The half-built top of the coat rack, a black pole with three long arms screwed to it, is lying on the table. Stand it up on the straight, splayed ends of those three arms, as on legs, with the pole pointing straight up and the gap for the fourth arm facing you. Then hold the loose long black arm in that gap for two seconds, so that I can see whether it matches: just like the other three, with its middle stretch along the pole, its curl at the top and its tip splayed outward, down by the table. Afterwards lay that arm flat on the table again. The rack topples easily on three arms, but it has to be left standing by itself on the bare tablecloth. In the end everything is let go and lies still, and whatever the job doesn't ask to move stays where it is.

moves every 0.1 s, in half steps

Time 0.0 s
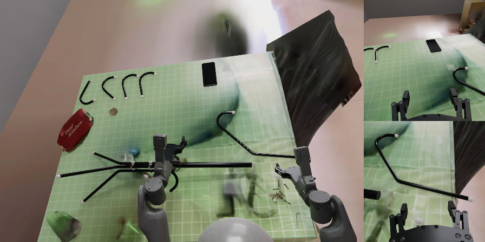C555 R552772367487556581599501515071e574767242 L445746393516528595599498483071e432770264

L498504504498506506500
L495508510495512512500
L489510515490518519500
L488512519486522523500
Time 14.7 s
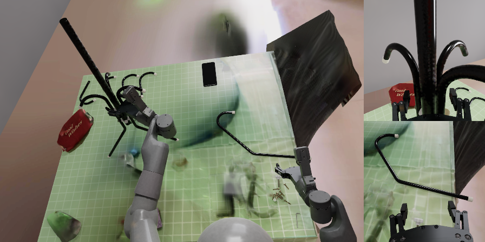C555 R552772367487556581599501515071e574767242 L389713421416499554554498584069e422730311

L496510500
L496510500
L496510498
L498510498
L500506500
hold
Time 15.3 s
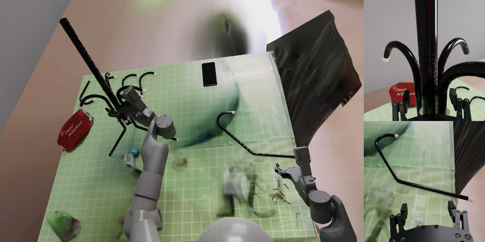C555 R552772367487556581599501515071e574767242 L388714421416500554554498584069e422731311

hold
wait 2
R489510513500494500465 L506502496
R478520526500488500465 L510502495
R462532543500480498476 L519502489
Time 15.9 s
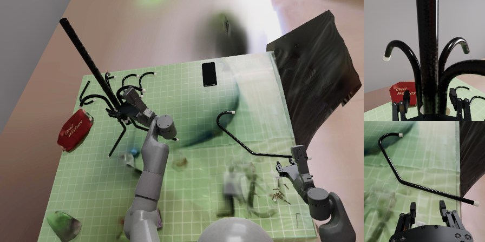C555 R548774371482556581598501521039e577766245 L389714420416500554554498584069e422732310

R450540554500474496494 L525502486e523526494
R443542566496470496500 L536502481e531534490
R438542571494468496500e540472599 L542510477
R436534575492468493500e531464611 L540504475498502500500
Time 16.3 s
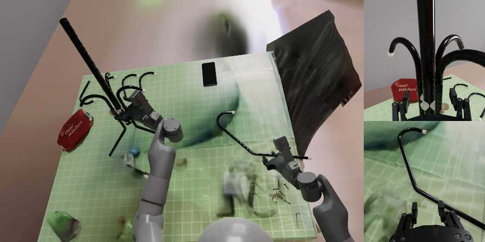C555 R536784383466559573591501542036e584762261 L396714416416500554554499584069e426737308

R434532573491466491500 L542502475500506500500
R436522569492468493500 L540502477500510500500e524546476
R447518562492472493500 L536506479500512500500e524546472
R460512547494480496500 L529510482498512498500
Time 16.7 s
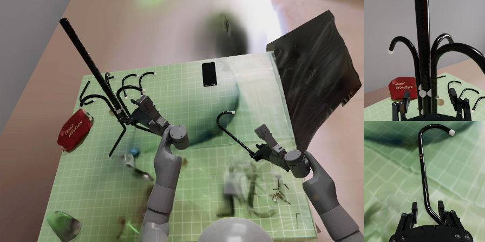C555 R523789396454565560580501561036e585754281 L403714411420499560560499580069e429744304

R469506536496486496500 L525506484498512498500
R483502517498494498500 L517500489500510500500
R494498506 L507500492e525526484
L502502496e529520488
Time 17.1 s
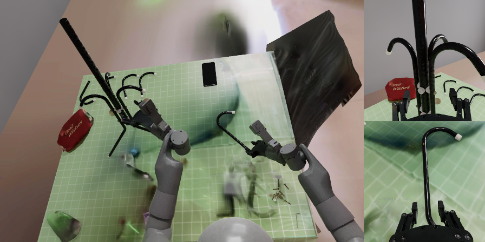C555 R521790399452567557577500564036e583752287 L406713410423498564564500577069e430748301

L504512498
L500502498
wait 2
R493518511
R488538521
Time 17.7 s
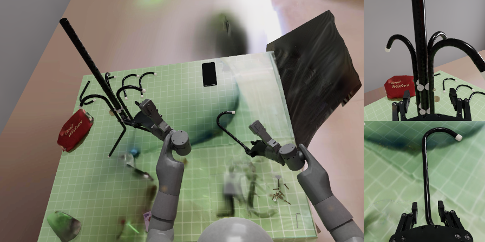C555 R520792400452566558577500564036e582752287 L407714409423499564564499577069e432749301

R486546519
R487544515
R489532511498500498490
R493524508498500498490
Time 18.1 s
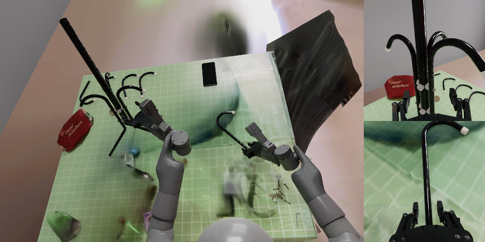C555 R517799403452567557577501564033e578752290 L407714409423500564564499577069e432749301

R495512508500500498493
R500510504
R500502502500500500473
R500502500500500500474
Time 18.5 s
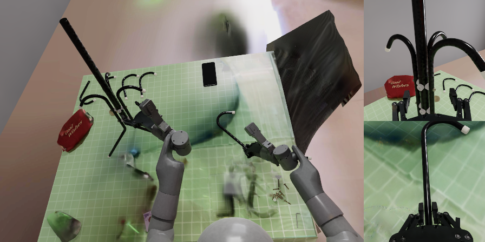C555 R517801404453567557577500564014e577752291 L407714409423500564564499577069e432749301

R500500500500500500486
R500500500500500500489
R500500500500500500489
R500500500500500500489
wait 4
R500488502504498500490 L507508491508502497500
R500476502506498498490 L516516481517502493500
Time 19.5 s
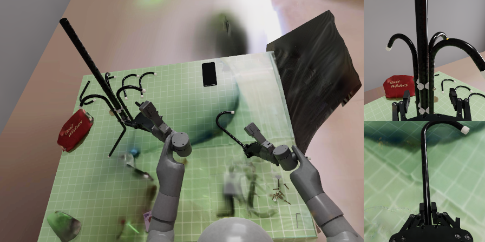C555 R516800404452566558577499564012e577752290 L407715408423498564564495576069e433751299

R504466506516496497490 L525530468527504490500
R503460510526494496490 L535534461533506489500e532552446
R503454510535492495490 L542542455535508485476e539554437
R499448510539490493490 L544548453540510481476
